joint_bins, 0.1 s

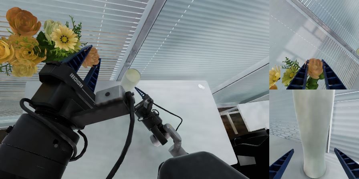R joints -7 -34 23 -106 22 2 -41, 491 -102 89, 87 49 -5, 49 -87 1, 100. L joints -52 84 26 -138 -102 -69 -89, 367 156 577, 88 -47 -1, -31 -56 -76, 31. Camera 163 200 856, 39 -37 -84, -18 -93 32

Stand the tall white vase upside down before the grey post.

131 125 127 123 127 130 129 255 128 128 128 128 128 128 128 0
